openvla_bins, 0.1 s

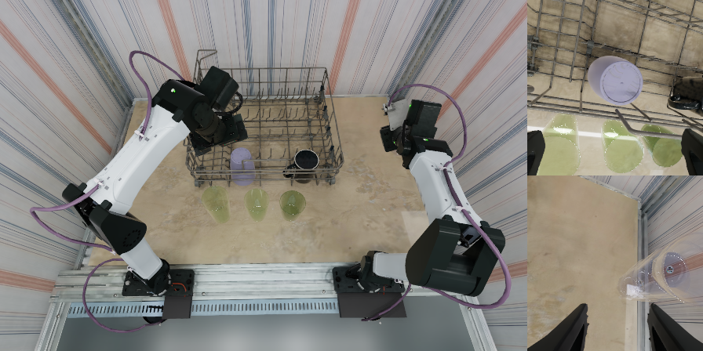R 394 -137 788, 23 -34 91, 90 -27 -33, 41. L -103 -90 706, 14 15 98, 94 -32 -8, 90. Camera 845, -1 -49 -87

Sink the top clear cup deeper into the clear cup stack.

130 126 129 129 129 130 113 128 128 128 128 128 128 255
